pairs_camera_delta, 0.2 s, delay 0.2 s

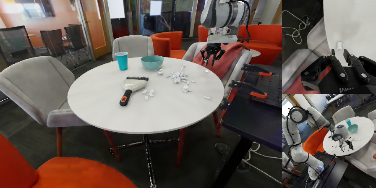R 440 -192 804, 7 85 53, -97 -6 24, 30. Camera 347, -6 -84 -54

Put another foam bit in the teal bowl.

position x=+0 y=+5 z=+8 rotation rx=+0.7 ry=-1.5 rz=+0.3 grip=-1
